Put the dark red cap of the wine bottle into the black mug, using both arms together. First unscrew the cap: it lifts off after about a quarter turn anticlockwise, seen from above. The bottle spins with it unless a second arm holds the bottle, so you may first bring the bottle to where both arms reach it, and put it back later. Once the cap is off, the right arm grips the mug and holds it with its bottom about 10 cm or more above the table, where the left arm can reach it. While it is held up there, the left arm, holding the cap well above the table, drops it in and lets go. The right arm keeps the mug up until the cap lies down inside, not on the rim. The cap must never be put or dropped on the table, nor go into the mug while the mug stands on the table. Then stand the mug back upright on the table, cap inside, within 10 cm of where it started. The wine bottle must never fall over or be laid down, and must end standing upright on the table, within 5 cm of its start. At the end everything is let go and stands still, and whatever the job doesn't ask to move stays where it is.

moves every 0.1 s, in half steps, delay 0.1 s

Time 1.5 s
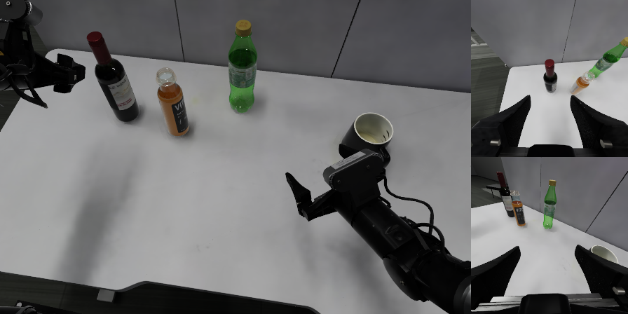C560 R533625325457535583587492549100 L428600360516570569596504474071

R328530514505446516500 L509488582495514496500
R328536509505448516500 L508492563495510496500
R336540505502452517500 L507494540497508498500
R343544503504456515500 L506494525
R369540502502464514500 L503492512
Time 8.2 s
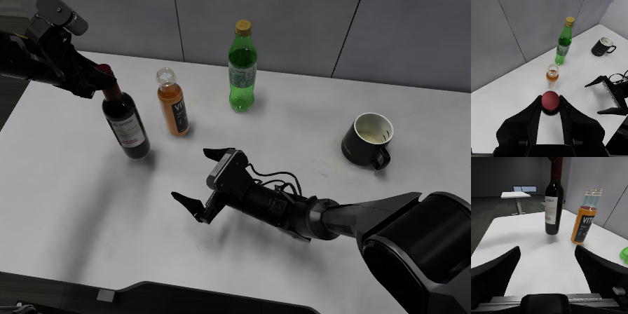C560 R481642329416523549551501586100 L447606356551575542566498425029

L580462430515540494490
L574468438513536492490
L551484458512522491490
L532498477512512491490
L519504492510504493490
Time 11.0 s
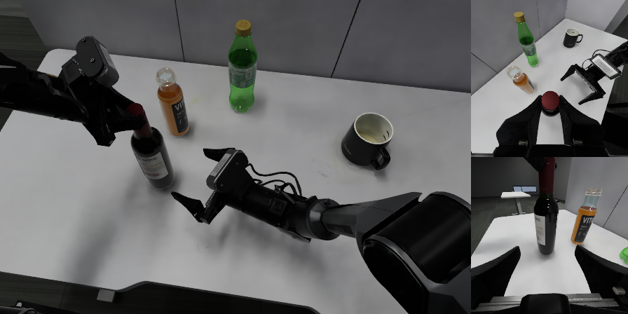C560 R480642329416523549550501586100 L460612341563572529543500410029

R452514524
R435522534
R427528541
R426532542
R433530540
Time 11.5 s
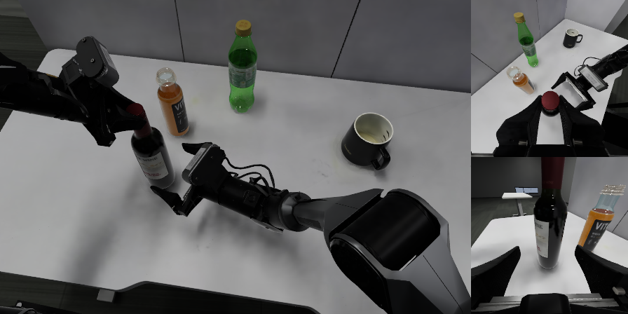C560 R468645335415522548549500587100 L460612341563572529543500410029

R441526536
R460520527497504498485
R476514519497504498485
R492510511497504498493
R500506507
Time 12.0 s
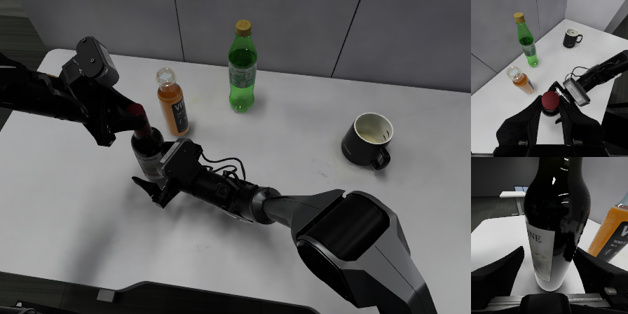C560 R457649340415523548549500587086 L461612341563572529543500410029

R504504505498504499460
R504504505498502499460
R502504504498502499460
R497504498498500499460
R498504496500500497460
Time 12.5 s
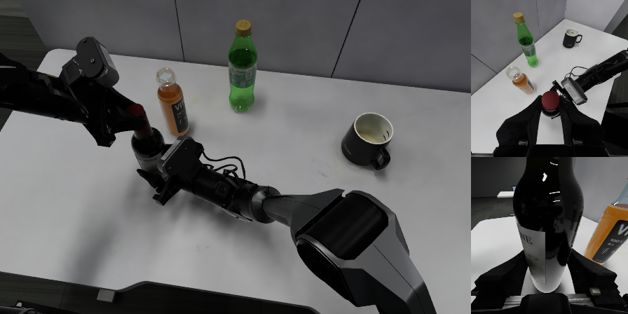C560 R458649341416523549551501586061 L461612341563572529543499409029

R498502496500500497460
R497504498500502497490 L498500503500488500490
R498504496498504499490 L498500503500476500490
R498502496498514499490 L496500505500456500490
R498502499498522499490 L495500506498440499490
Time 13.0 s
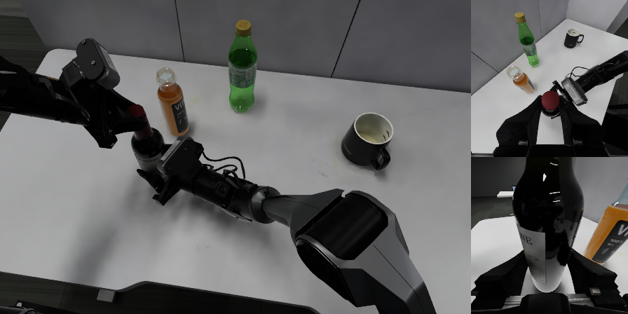C560 R458649341417523550552500586061 L461612341561572533547501412029

R500502497498528499490 L493500510497436498490
R501502496497532498490 L493500510498440496490
R502502494497532498490 L494500508500448497490
R502502491498532496490 L492500507500454500490
R502502491498530496490 L492500504500460500490
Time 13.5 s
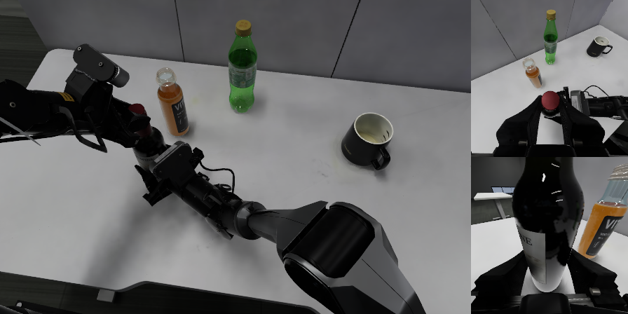C560 R458649343429522566568501573061 L461612341545572553576500435029

R502502491498530496490 L492502504502464501490
R502502491498530496490 L491502506502468501490
R500500493500530497490 L491500506503470502490
R499500492501528496490 L490500507502470504490
R498500493501526496490 L490502507502468504490
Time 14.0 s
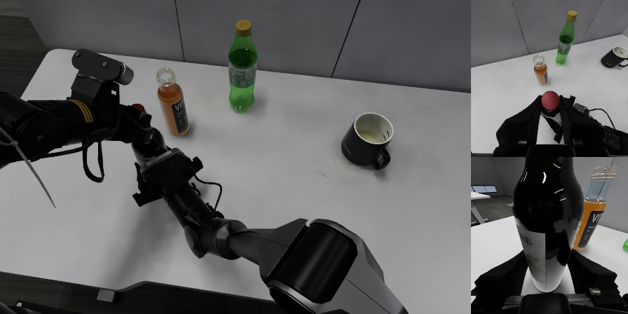C560 R459649342445523580583501556061 L460612341531573561589499455029

R498500493501522496490 L490502507502464504490
R498500493502518497490 L490500507502462504490
R496500492502510497490 L488500509501454506490
R496500492502506497490 L488500509501448506490
R494500491 L486484509502450507490
